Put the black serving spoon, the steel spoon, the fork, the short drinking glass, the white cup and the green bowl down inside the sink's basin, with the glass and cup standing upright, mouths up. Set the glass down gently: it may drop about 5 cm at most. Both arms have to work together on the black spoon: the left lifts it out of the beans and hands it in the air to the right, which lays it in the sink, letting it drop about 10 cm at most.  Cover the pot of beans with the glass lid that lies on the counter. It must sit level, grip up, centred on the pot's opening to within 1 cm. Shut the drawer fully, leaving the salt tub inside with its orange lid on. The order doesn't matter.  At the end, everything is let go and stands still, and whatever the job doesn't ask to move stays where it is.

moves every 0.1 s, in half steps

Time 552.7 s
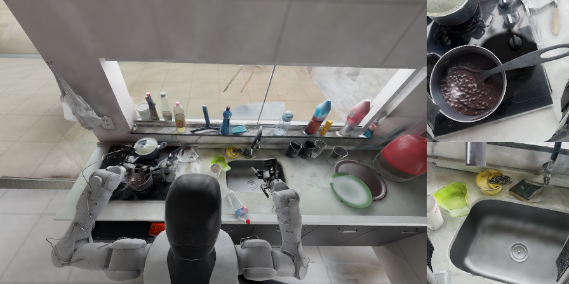C547 R576705397476525594597500524121e603744284 L401707396520560578596502474121e360714288

R461526514490500498500 L506514500513504516490
R423552528480500493500 L514530496528510531490
R396564531475496491500 L524544490530514535484
R397562533475496491500 L524548490530512535489e518548440
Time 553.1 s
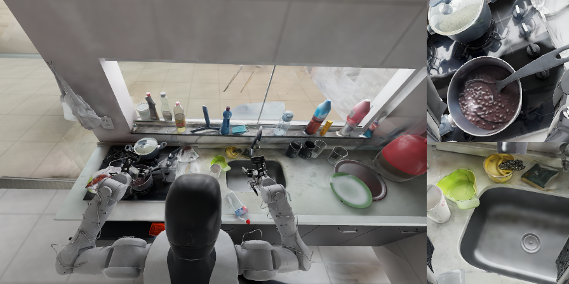C547 R562715403478538590597501523120e606739292 L403711396513546588591529471105e363722281

R399562534475496491500 L524548490530512535483e520540435
R399560534477496492500 L525550487528514536489
R397556535478496494500 L523550488527512534484
R397558535476496495500 L522550491527512534489
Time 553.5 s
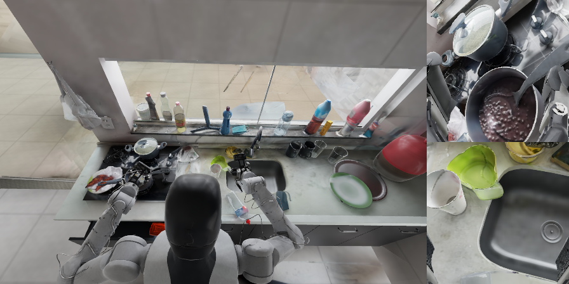C547 R543729409480555581597500524120e601735310 L406717395510526596577559476085e367728269

R397556535475496493495e447482596 L524552490526514535483
R397558535475496493495e447474590 L524554490526512535489
R403556537477498492500 L522554491527512534484
R402560535477498492500 L520554491527512534489
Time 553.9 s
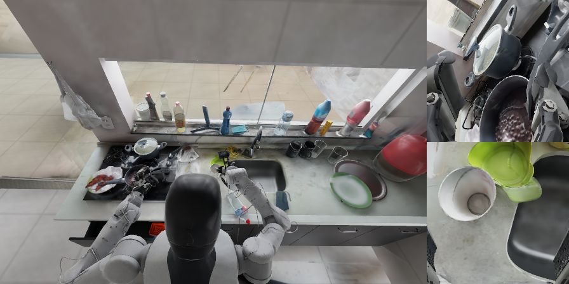C547 R523741416482569570597500525116e589733327 L411724394514506599555582487066e369729260

R415552529482498494500 L517554493527510534483
R429542523490498496500e455478543 L515554494528510536489
R462522514e487474525 L516570497516508523492
R490506507 L518586501503504507500
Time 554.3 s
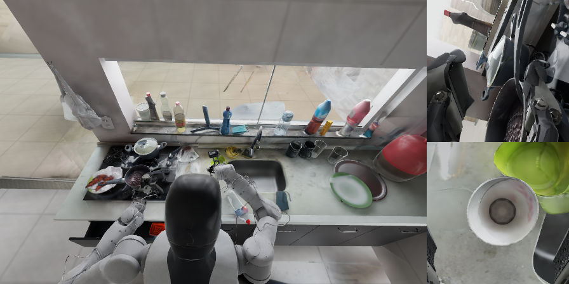C547 R511748420482574565596500526116e580730335 L414735393520493598537593499051e370729259

L512552502
L504520500
hold
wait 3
R497540514 L509496537
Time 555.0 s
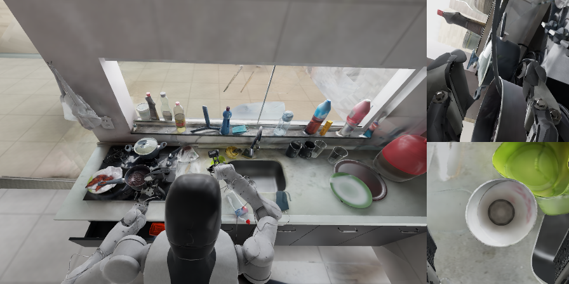C547 R512749421482573566597500526116e580730335 L416740395521494598537593498051e371732261

R495580530 L517494575
R495592515 L514488570
R496574502 L509490546
R497538497498500501460 L504498520500500500460
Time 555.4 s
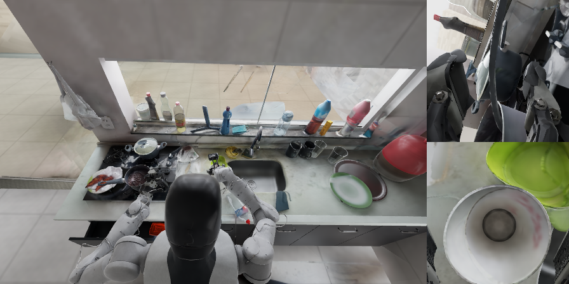C547 R511762425483574565597500526110e578735332 L418739406521493598537593498044e373738271

R498516496498500501460 L500500506500500500460
R497502499500500500460 L501502502498500501463
R497500499500500500460 L500500500498500501482
R497500499500500500460 L500502500500498500495
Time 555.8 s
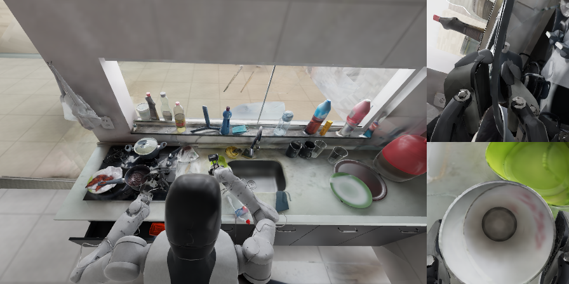C547 R511763424483574565597500525094e578736332 L418739406521494598537593498006e373738272

R497502499500500500460 L500502500500498500495
L500502500500500500495
R501478497 L503478501
R504454498 L506454500
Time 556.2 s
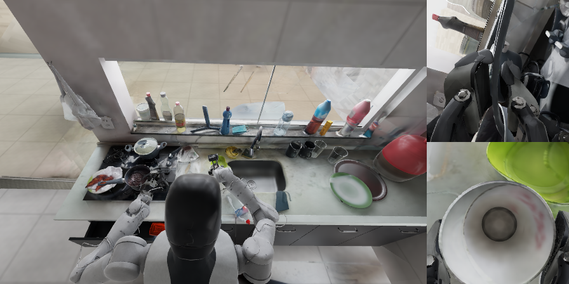C547 R511762424483575564597500526094e578734333 L418737406520495598537593497006e373737272

R508422503 L514424498
R514404507e521446524 L522412500
R512430508e520454517 L525404498
R507470506 L525404498
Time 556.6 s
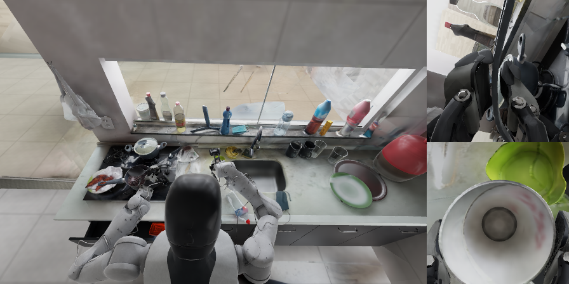C547 R513749424483574565597500525094e581727336 L422722406520495598537593497006e371735275

L514438498
L504472500
L498496501
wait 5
R541496509500506500490 L547504504502512504495
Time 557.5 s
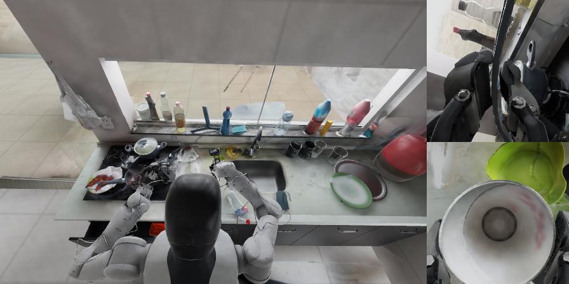C547 R514749424483574565597500525094e582727335 L425716406522494597536593498006e371735278

R581494518500512500490 L593508509503524507495
R618490526501518502490 L615518510502532510495
R626492527501520502490 L613522511504532509495
R635500526500522500490e552482469 L606532510505534511495
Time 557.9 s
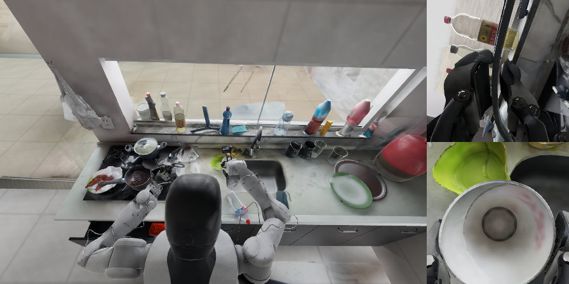C547 R536747429490574567599500514094e590725331 L447720408543493590528596494006e374738287

R635506521498522501490e550482468 L601540507503538512495
R637514516499520498490 L593550509504540514495
R635520510500520500490 L589554510504540514495
R632532505498522501490 L574550510501528508495
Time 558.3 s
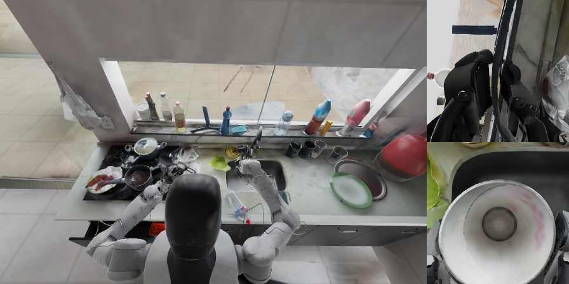C547 R562750432500574567600500500093e599723323 L466729409566496575517598490006e378740296

R633536502500522500490 L560540509500516504495
R632538499500520500490 L536522504501506502495
R634538498498520501490 L513506501
R632542499498522501490
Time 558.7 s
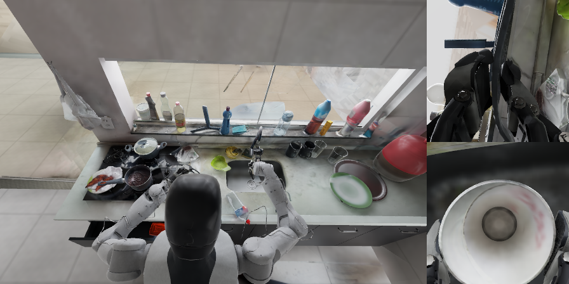C547 R588757432509574567599500486093e605723316 L471733410569497572515598490006e381741300

R630546499498522501490
R618566498498522501490
R611578496500524500490
R593598493498522501490
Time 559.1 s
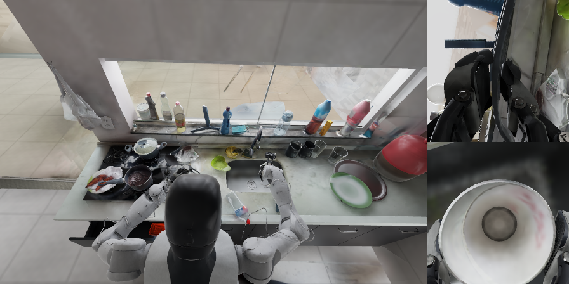C547 R611770433520573565596500471093e605726314 L472733410569497572515598490006e381741300

R580608494498520501490
R569616493496520502490
R566618492496520502490e459544517
R539602494499512503490e461540516
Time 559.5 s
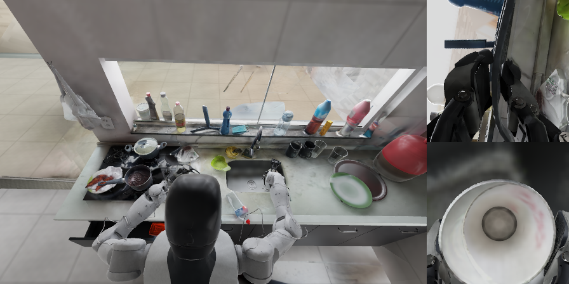C547 R625791432528573562591499459093e600732316 L472733410569497572515598490006e381741300

R512590493499506503490
R502560495
R500538496
R501520497498500501514
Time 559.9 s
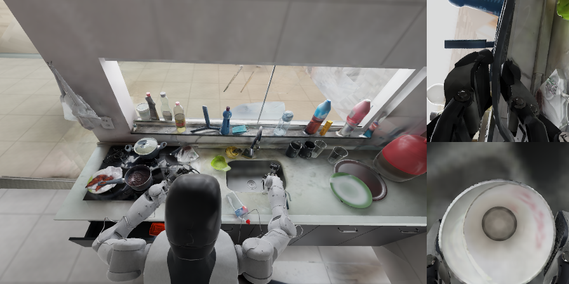C547 R626801432529574561590500457094e596736317 L472733410569497572515598490006e381741300

R499512498498498501513
R500504500500498500511
hold
R499504498
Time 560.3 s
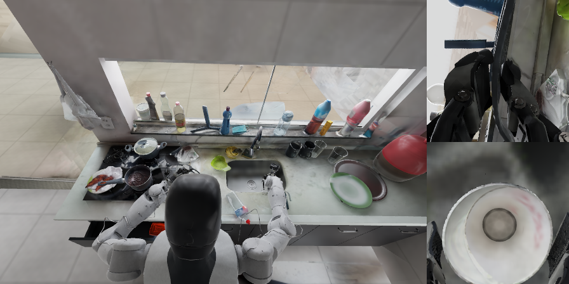C547 R626802432528574561591500458104e596736318 L472733410569497572515598490006e381741300

R499504498
R499504498
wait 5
R491458493
R481416486
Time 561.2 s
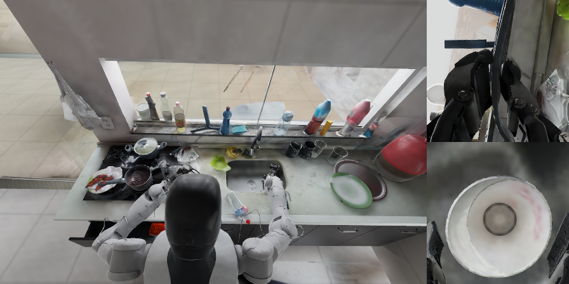C547 R624798430528575560591500458104e598735316 L472733410569497572515598490006e381741300

R446396497503488501500
R413404500503476501500
R390416503503470501493
R386426503504466500493
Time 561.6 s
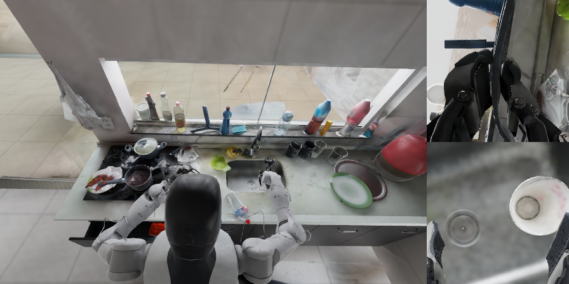C547 R607780430517574565596501473101e604731311 L472733410569497572515598490006e381741300

R381432500503464501490
R378432495502464499494
R378432489504464498492
R377436482504464500494e499500503
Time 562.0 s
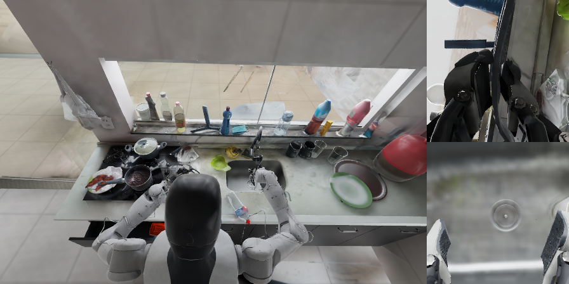C547 R583767428500573568600501498091e605729311 L472733410569497572515598490006e381741300

R379440475503466501492e497502503
R377440471503466501494
R378440467503464501492
R376442463503464501494
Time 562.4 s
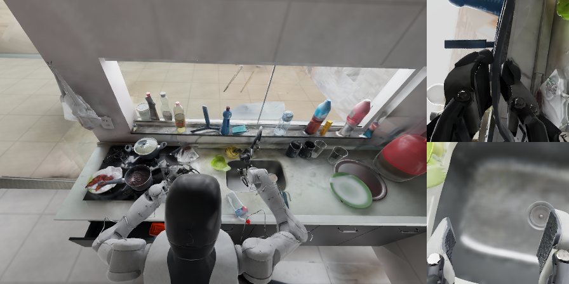C547 R559756422483572567597502523081e604729312 L472733410569497572515598490006e381741300

R376444463503464501492
R375442461504464500494
R375442461504466500492
R375444461503464501495
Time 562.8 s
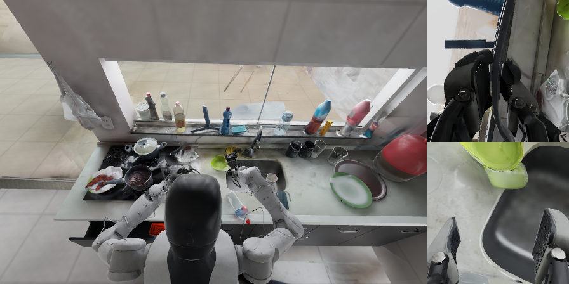C547 R534746414467571562589501546072e601728318 L472733410569497572515598490006e381741300

R375444461503464501492
R378442463503464501494
R374442460503464501492
R377442461504464500495
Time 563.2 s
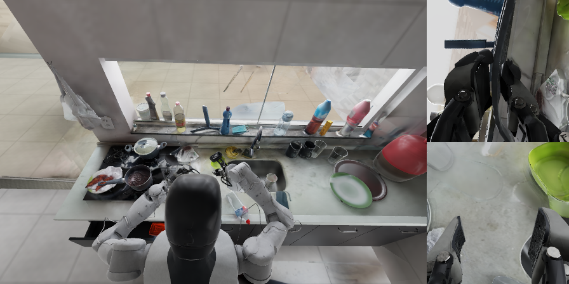C547 R509735406452570553575501566063e592727328 L472733410569497572515598490006e381741300

R377444461504464500492e457460557
R380446462503466501494e455450558
R401452470504476498494
R412458472502482499500
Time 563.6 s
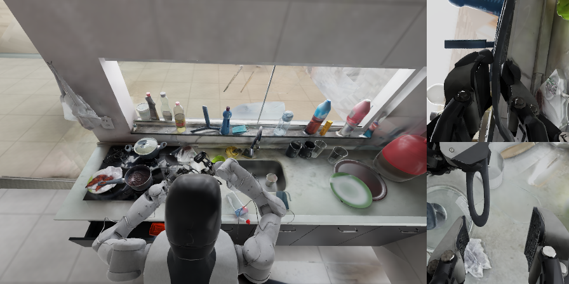C547 R487725399441569543559501581056e583720338 L472733410569497572515598490006e381741300

R450478484500492500500
R485492495e498480510
Re509484501
R503500503
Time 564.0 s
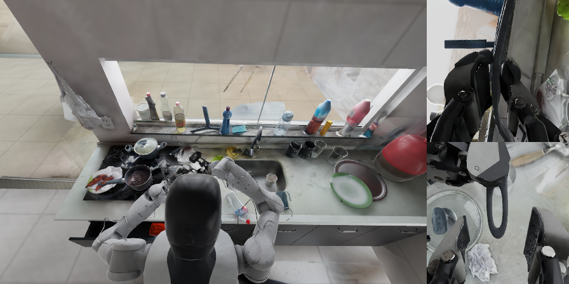C547 R483723398440569541557501582055e581718340 L472733410569497572515598490006e381741300

hold
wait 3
R491530504
R479560507
R480566504
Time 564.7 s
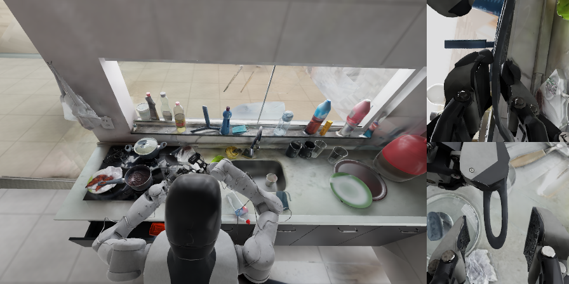C547 R480730399441569542558500581055e580720340 L472733410569497572515598490006e381741300

R483550501e499504498
R489532505e503496501
R496526506
R499514503499500498460
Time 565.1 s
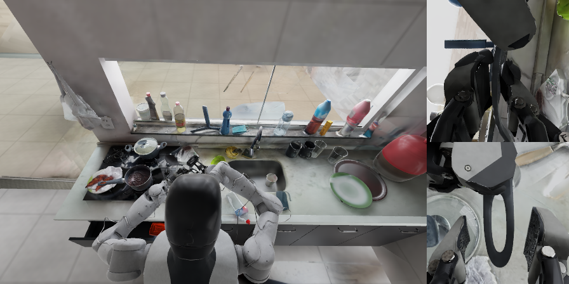C547 R478736400441569542558501582049e580721339 L472733410569497572515598490006e381741300

R500508500499500498460
R497504499500500500460
R498502501500500500474
R498502501500500500474
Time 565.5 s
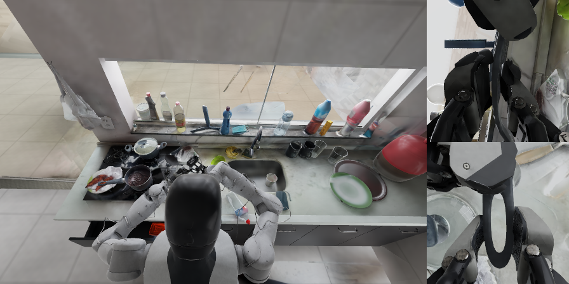C547 R478736400441569541558500582026e580721340 L472733410569497572515598490006e381741300

R499500498500500500474
R499500498
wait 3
L500500500500500500540
L500500500500500500540
L500500500500500500531
L500502500500500500511
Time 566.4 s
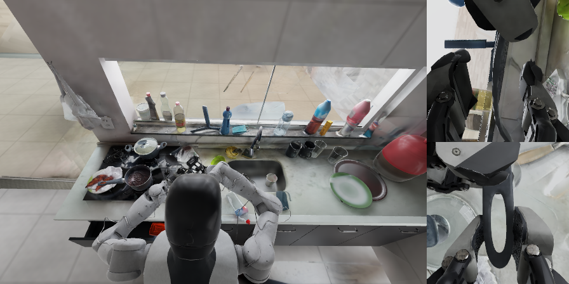C547 R478736400441569541558500582026e580721340 L472733410569497572515598490045e381741300

hold
hold
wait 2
L479502481
L459502459
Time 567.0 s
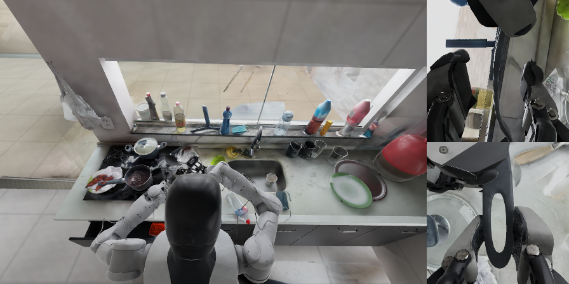C547 R478736400441569541558500582026e581721339 L469733407569496572515598490045e379740297

R542500491501500497490 L448504448
R581498481 L450506447
R616494477500502496490 L471512458481492497505
R625492473500500494490 L491518469465482493505
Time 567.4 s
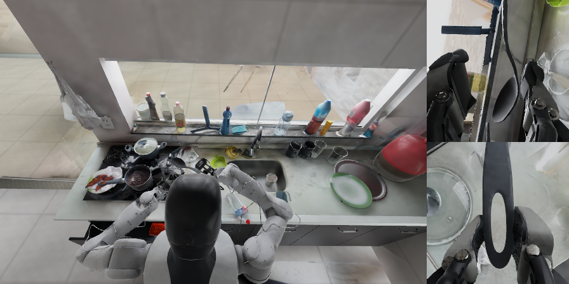C547 R495737395443571540557499582026e593720331 L461735399566502575518597482048e372735288

R633492474501502493490 L505514470461480490508
R633494476502502495490 L505514470461480490505
R634498483502502495490 L507514471461478490507
R635500491501502493490 L507512471463478490505
